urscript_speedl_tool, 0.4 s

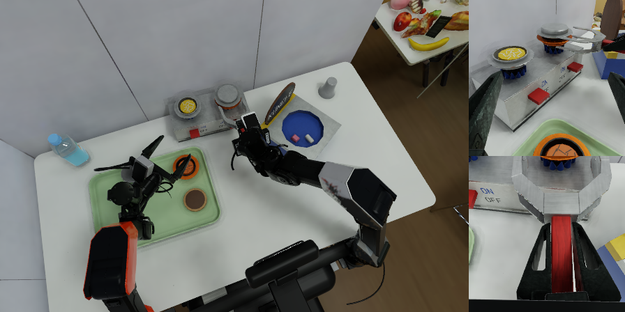R 29 779 383, -32 52 79, 93 0 38, 16. L -172 740 305, 56 -5 83, 83 1 -56, 93. Camera 903, 0 93 36, 100 0 0

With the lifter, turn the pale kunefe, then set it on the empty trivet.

speedl(in_tool([0.007, 0.000, 0.015, 0.00, 0.00, 0.00]), a=5) # right
rq_move(254) # right
speedl(in_tool([0.000, 0.000, 0.000, 0.00, 0.00, 0.00]), a=5) # left
rq_move(0) # left
